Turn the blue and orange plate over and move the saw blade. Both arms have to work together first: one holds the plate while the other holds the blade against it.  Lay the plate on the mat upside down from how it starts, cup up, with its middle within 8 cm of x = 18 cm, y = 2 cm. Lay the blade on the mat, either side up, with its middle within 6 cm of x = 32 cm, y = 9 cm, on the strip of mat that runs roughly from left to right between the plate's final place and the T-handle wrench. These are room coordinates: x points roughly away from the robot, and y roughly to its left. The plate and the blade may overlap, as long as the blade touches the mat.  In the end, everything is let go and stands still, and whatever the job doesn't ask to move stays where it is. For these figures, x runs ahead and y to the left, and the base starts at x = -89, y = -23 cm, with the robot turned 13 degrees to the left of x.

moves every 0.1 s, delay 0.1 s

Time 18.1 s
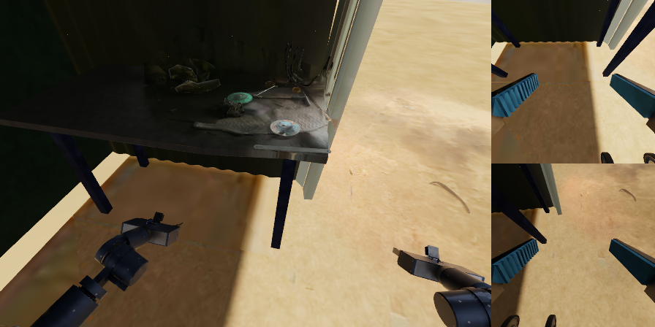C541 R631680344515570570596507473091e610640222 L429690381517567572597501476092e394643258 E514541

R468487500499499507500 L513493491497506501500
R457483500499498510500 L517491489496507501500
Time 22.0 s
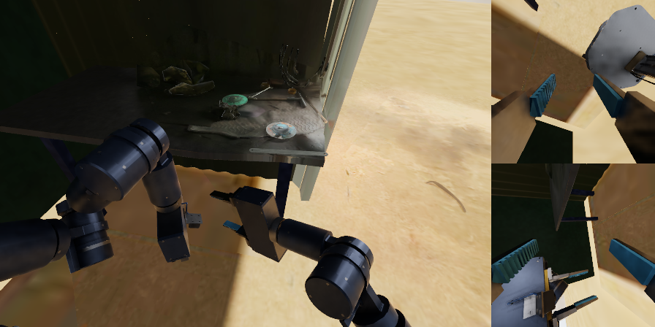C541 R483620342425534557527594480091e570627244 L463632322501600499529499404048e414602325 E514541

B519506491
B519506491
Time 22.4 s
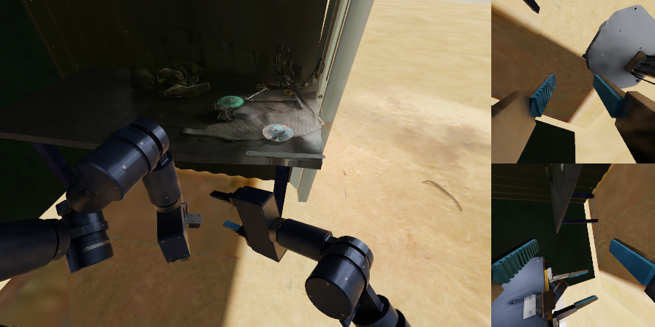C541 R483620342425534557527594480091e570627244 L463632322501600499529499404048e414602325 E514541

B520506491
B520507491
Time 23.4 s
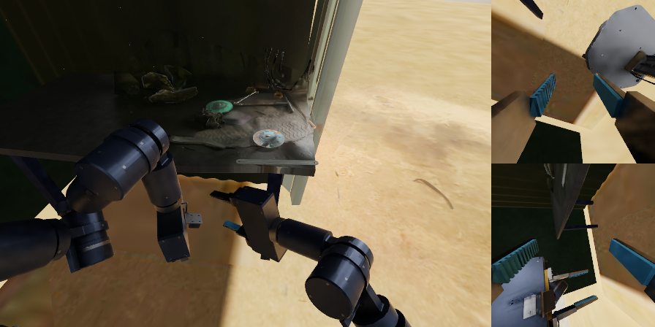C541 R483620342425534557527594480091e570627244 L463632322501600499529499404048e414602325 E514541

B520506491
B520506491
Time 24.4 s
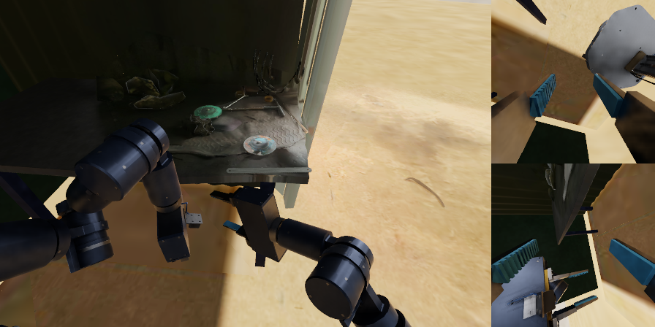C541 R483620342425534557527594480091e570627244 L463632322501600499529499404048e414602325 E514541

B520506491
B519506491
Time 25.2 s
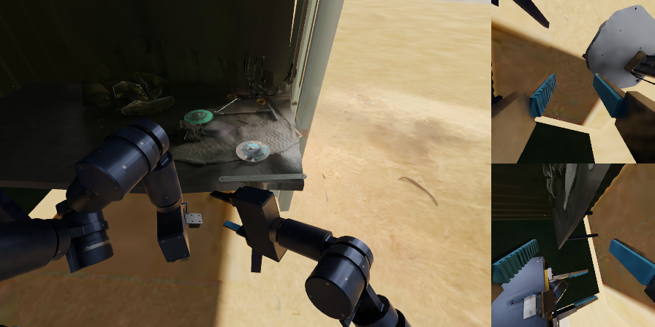C541 R483620342425534557527594480091e570627244 L463632322501600499529499404048e414602325 E514541

B519506491
B519506491
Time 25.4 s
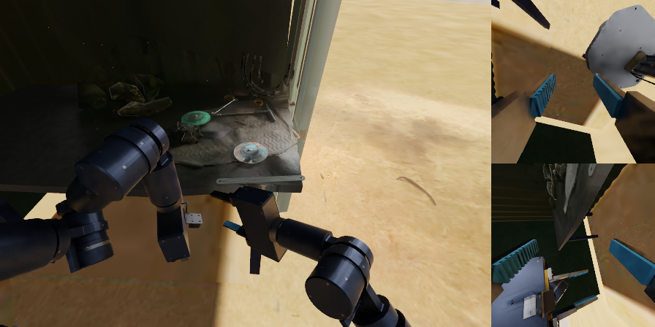C541 R483620342425534557527594480091e570627244 L463632322501600499529499404048e414602325 E514541

B519507491
B519507491
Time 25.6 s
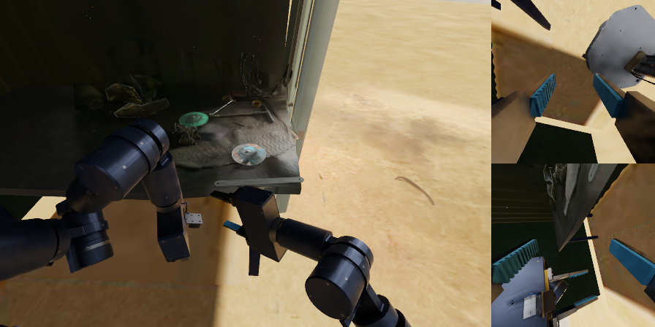C541 R483620342425534557527594480091e570627244 L463632322501600499529499404048e414602325 E514541

B520507491
B520506491
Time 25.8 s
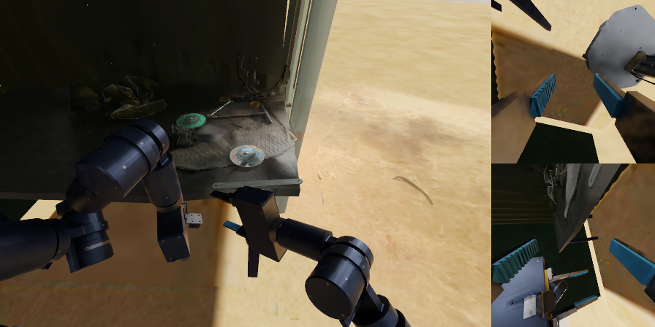C541 R483620342425534557527594480091e570627244 L463632322501600499529499404048e414602325 E514541

B520506491
B519506491
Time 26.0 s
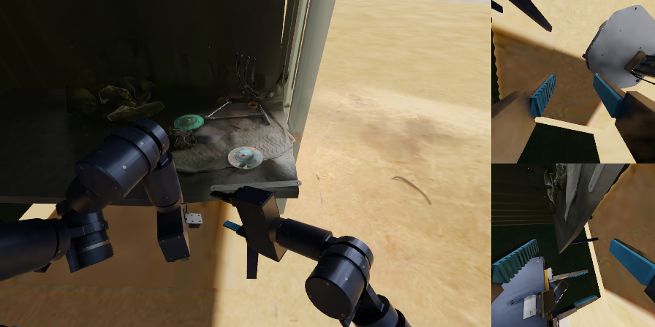C541 R483620342425534557527594480091e570627244 L463632322501600499529499404048e414602325 E514541

B519506490
B519506491
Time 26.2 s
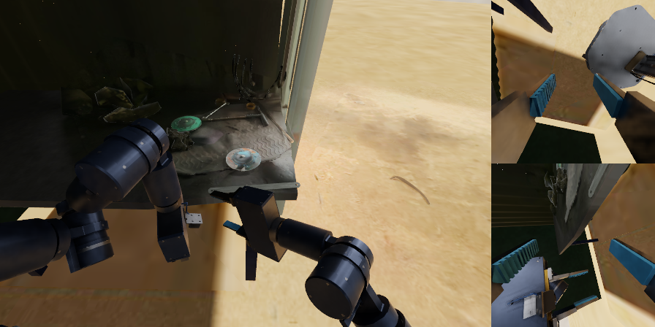C541 R483620342425534557527594480091e570627244 L463632322501600499529499404048e414602325 E514541

B519506490
B519507491
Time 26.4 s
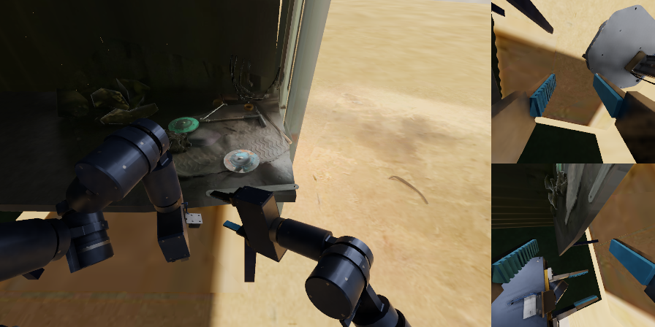C541 R483620342425534557527594480091e570627244 L463632322501600499529499404048e414602325 E514541

B519507491
B519507490
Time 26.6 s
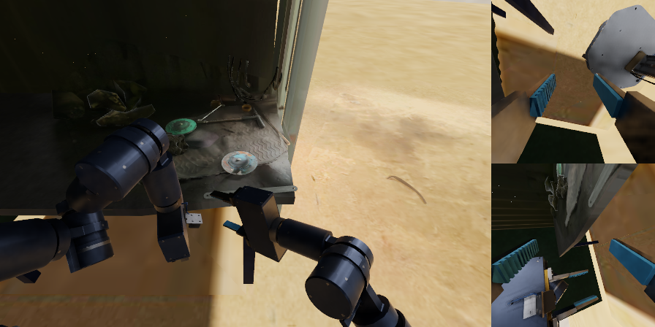C541 R483620342425534557527594480091e570627244 L463632322501600499529499404048e414602325 E514541

B520506491
B520506491
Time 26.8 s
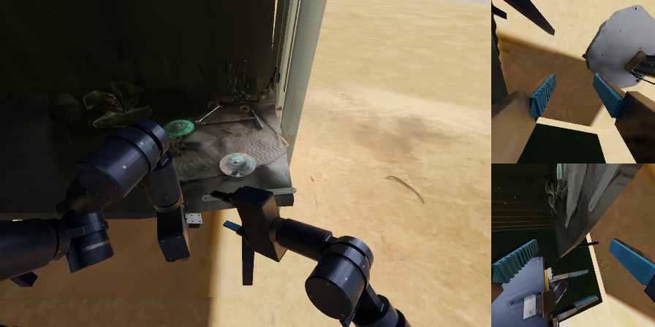C541 R483620342425534557527594480091e570627244 L463632322501600499529499404048e414602325 E514541

B520506491
B520506491
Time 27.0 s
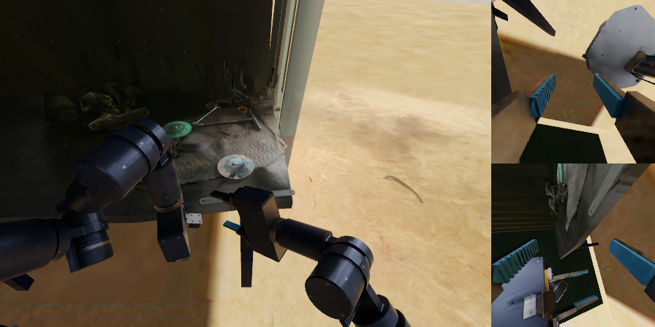C541 R483620342425534557527594480091e570627244 L463632322501600499529499404048e414602325 E514541

B519506490
B519506490
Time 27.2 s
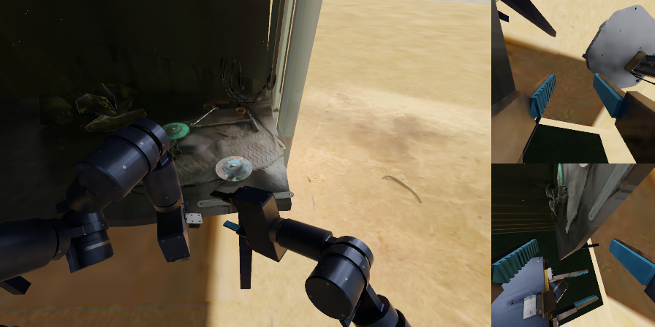C541 R483620342425534557527594480091e570627244 L463632322501600499529499404048e414602325 E514541

B519506490
B519506491
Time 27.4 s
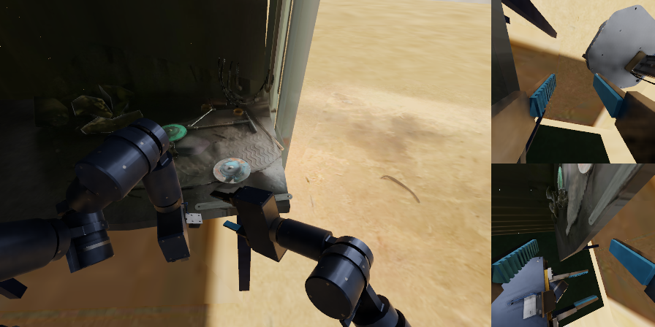C541 R483620342425534557527594480091e570627244 L463632322501600499529499404048e414602325 E514541

B519506491
B519506491
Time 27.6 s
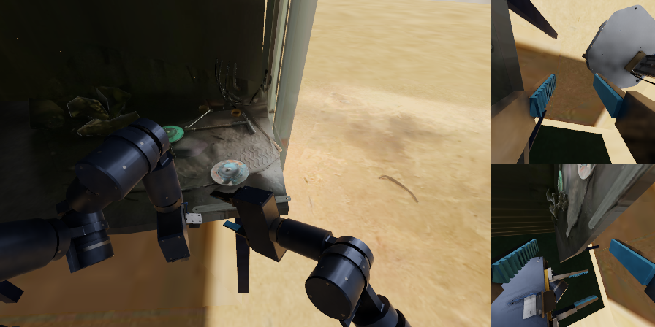C541 R483620342425534557527594480091e570627244 L463632322501600499529499404048e414602325 E514541

B519506491
B519506491
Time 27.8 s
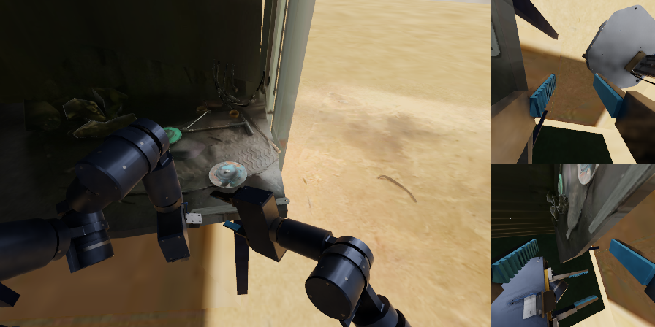C541 R483620342425534557527594480091e570627244 L463632322501600499529499404048e414602325 E514541

B520506491
B520506491
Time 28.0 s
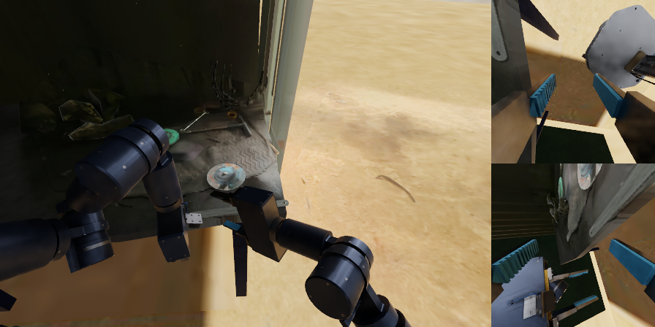C541 R483620342425534557527594480091e570627244 L463632322501600499529499404048e414602325 E514541

B520506491
B520506490
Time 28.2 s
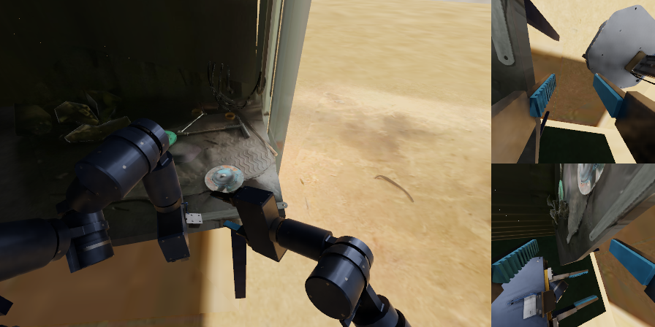C541 R483620342425534557527594480091e570627244 L463632322501600499529499404048e414602325 E514541

B519506490
B519505490
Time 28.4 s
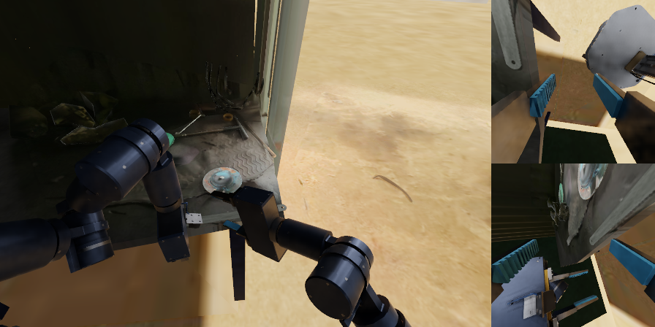C541 R483620342425534557527594480091e570627244 L463632322501600499529499404048e414602325 E514541

B519505491
B519505491
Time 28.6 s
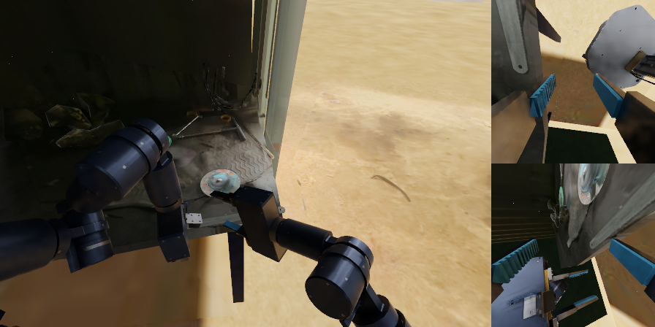C541 R483620342425534557527594480091e570627244 L463632322501600499529499404048e414602325 E514541

B520505491
B520505491
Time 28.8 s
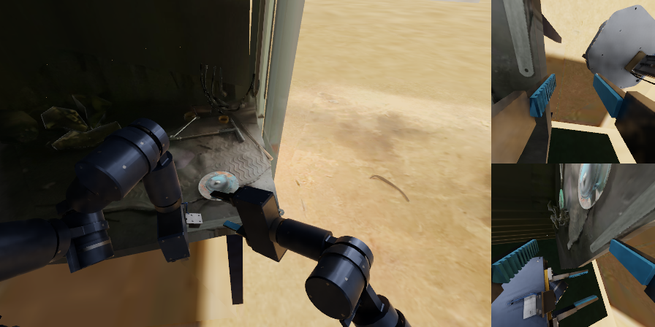C541 R483620342425534557527594480091e570627244 L463632322501600499529499404048e414602325 E514541

B520504491
B520504491
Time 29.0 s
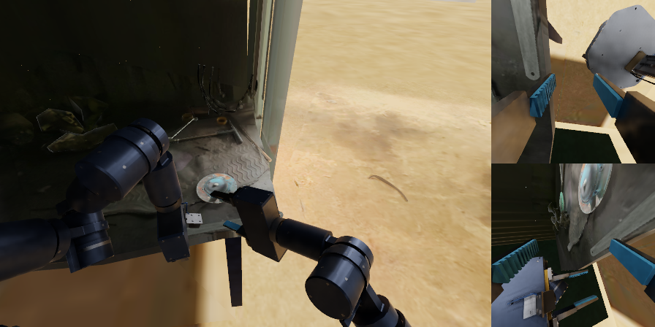C541 R483620342425534557527594480091e570627244 L463632322501600499529499404048e414602325 E514541

B520504490
B520504491
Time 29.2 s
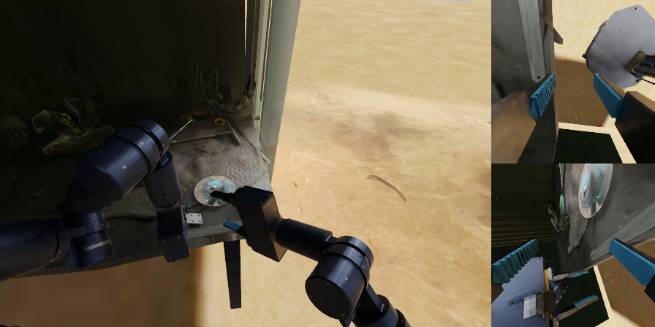C541 R483620342425534557527594480091e570627244 L463632322501600499529499404048e414602325 E514541

B520504490
B520504491
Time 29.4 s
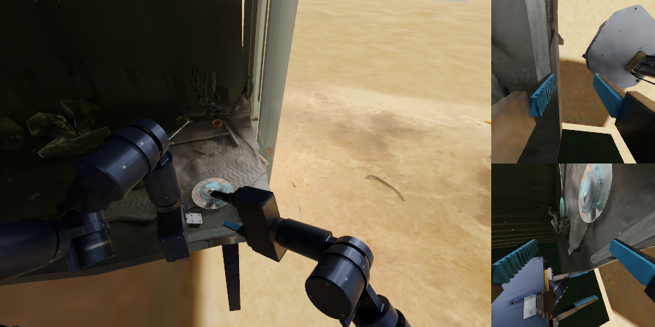C541 R483620342425534557527594480091e570627244 L463632322501600499529499404048e414602325 E514541

B520504491
B520504491
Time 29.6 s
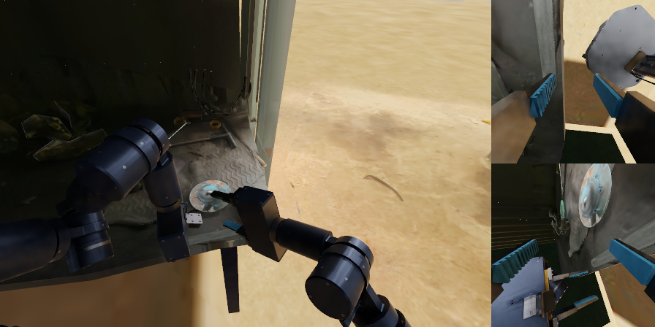C541 R483620342425534557527594480091e570627244 L463632322501600499529499404048e414602325 E514541

B520504491
B520503490
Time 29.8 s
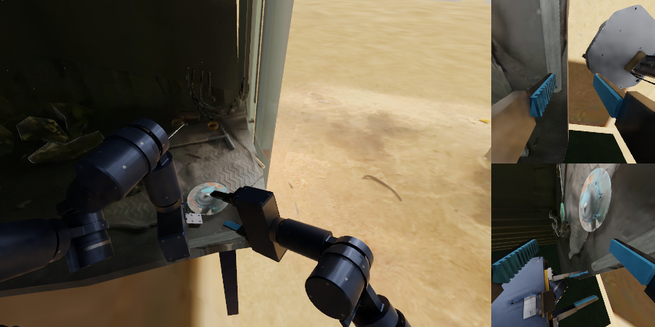C541 R483620342425534557527594480091e570627244 L463632322501600499529499404048e414602325 E514541

B520503491
B520503490
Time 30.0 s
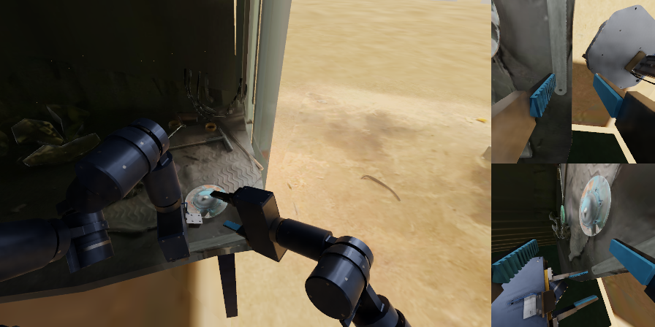C541 R483620342425534557527594480091e570627244 L463632322501600499529499404048e414602325 E514541

B520504490
B520504491
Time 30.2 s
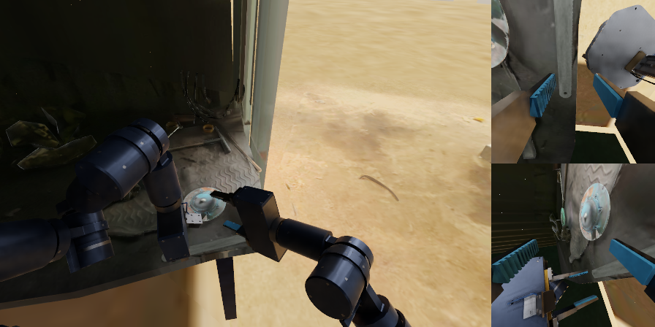C541 R483620342425534557527594480091e570627244 L463632322501600499529499404048e414602325 E514541

B516503493
B511502496
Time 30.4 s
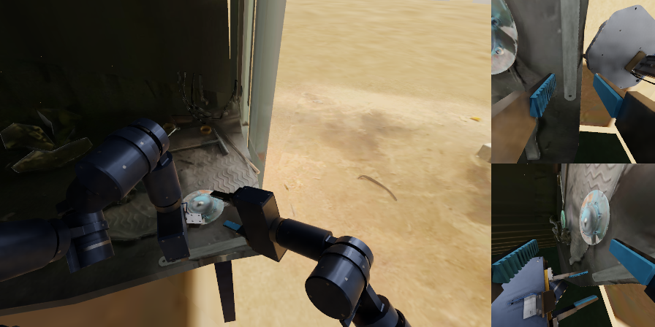C541 R483620342425534557527594480091e570627243 L463632322501600499529499404048e414602325 E514541

B506500498
hold
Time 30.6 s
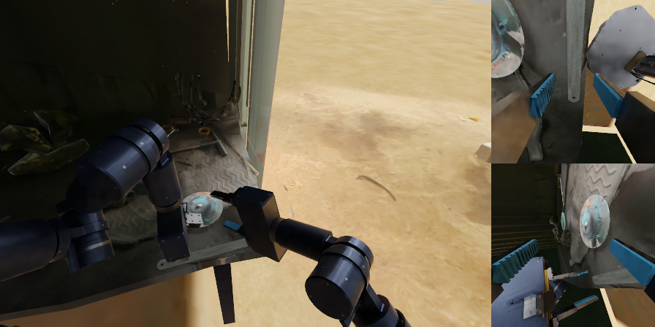C541 R483620342425534557527594480091e570627243 L463632322501600499529499404048e414602325 E514541

hold
hold
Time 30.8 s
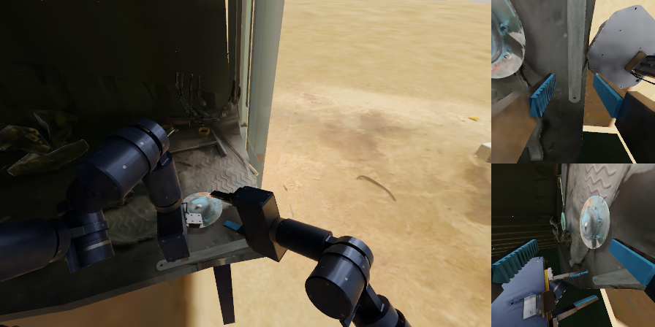C541 R483620342425534557527594480091e570627244 L463632322501600499529499404048e414602325 E514541

hold
R499502502 L501502501
R499505504 L502505501
R497512508e514498511 L504510500500500501500e489490507
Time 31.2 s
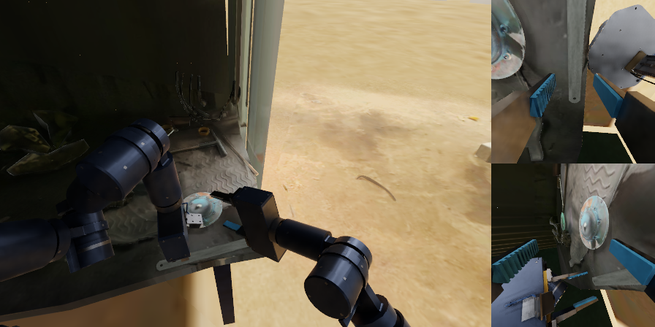C541 R483621342425534557527594480091e571627244 L464632322501600499529499404048e414602325 E514541

R495517511e518497514 L505514500e487489508
R494517512500500499500 L505515501501501500500
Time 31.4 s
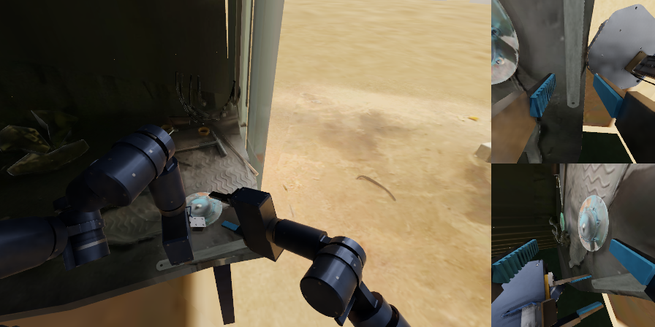C541 R482624344425534557527594480091e573627246 L465635321500600499529499404048e412601326 E514541

R493514513 L505516501
R492508509 L504512500
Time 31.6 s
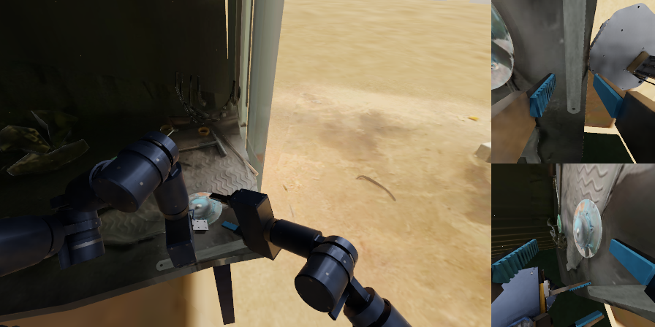C541 R481628347425535557527594479091e575626248 L466638322500600500528500404048e411600326 E514541

R493502505e508493512 L502507500
R496500502e510495510 L501503500
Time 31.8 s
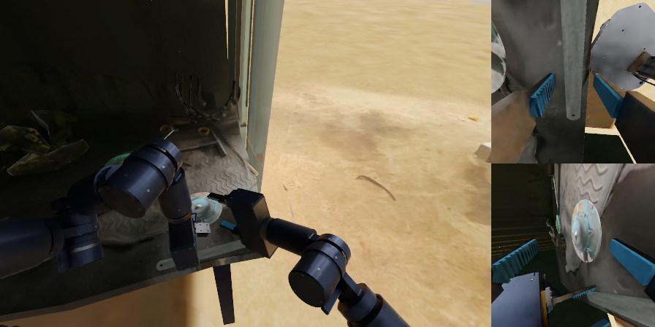C541 R479629348425534557527594479091e574625250 L467641322500600500528500404048e410602326 E514541

R501500502
hold
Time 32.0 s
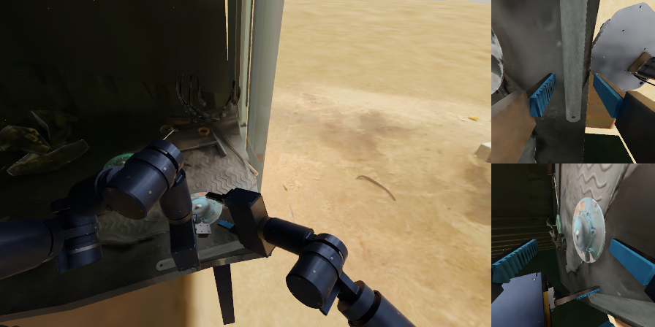C541 R478629349425535557528594479091e576624251 L467641322500600500528500404048e410602326 E514541

hold
hold
R499501500 L500500500500500501486
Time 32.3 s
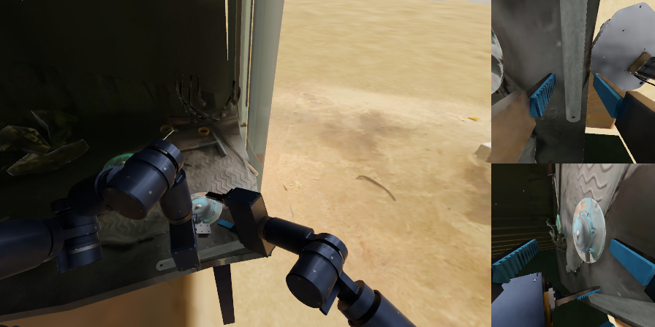C541 R478629349425535557528594479091e576624252 L467641322500600500528500404048e410602326 E514541

R499502501 L501501501500500501486
R498502502 L501501501
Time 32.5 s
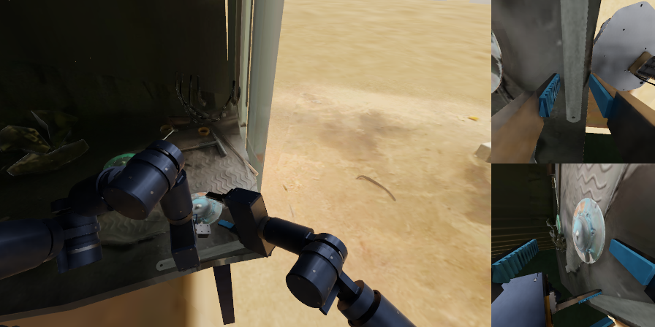C541 R478629349425535557528594479091e576624252 L467642322499600500528500404037e410602326 E514541

R497502503e507495509 L500502500
R495501504e508493511
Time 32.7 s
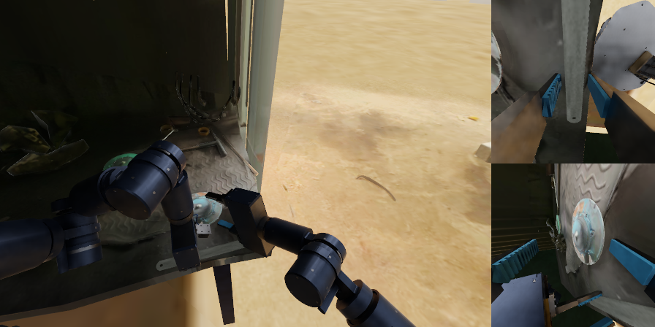C541 R477630349425534557527594479091e577623252 L467642322499600500528500404034e411602325 E514541

R495500505 L500502500
R492498506 L500502501
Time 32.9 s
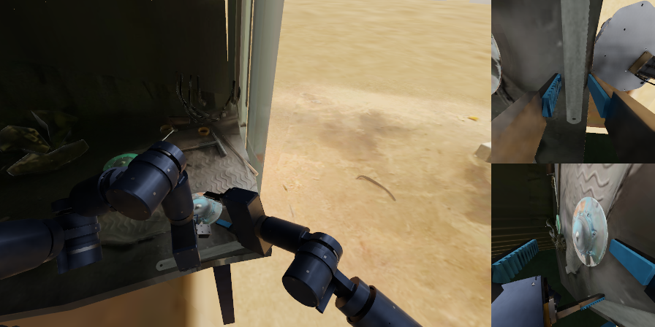C541 R477630350425535557528594479091e578622254 L467642322499600500528500404034e411602325 E514541

R490497507 L499502501
R490497507e500488512
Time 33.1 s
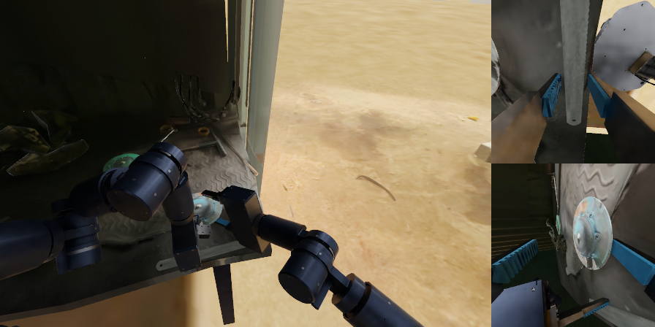C541 R475630352425535557528594479091e577620256 L467643322499600500528500404034e410602325 E514541

R491497506e503488513 L500501500
R497499504
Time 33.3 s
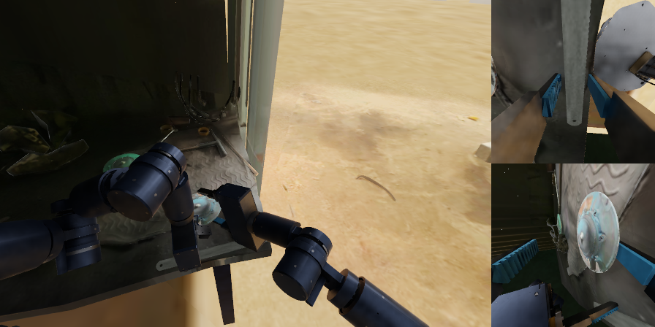C541 R472629352425534556527594479091e576618258 L467643322499600500528500404034e410603325 E514541

hold
hold
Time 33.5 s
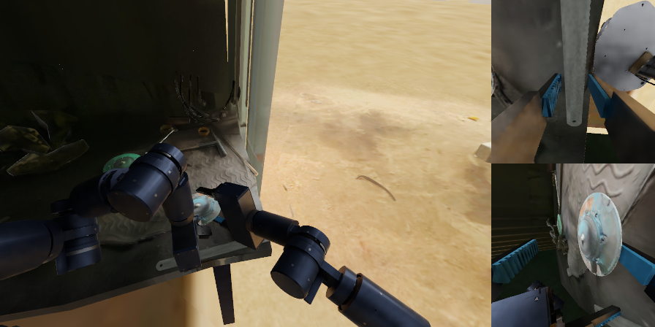C541 R472629353425534557527594480091e577617259 L467643322499600500528500404034e410603325 E514541

hold
R500499500500500500460 L500499500500500500466
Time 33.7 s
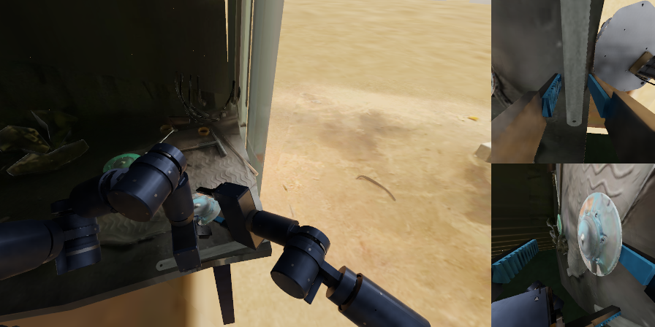C541 R472629353425534557527594480091e577617259 L467643322499600500528500404034e410603325 E514541

R500499500500500500460 L500499500500500500466
R500499500500500500460 L500500500500500500476
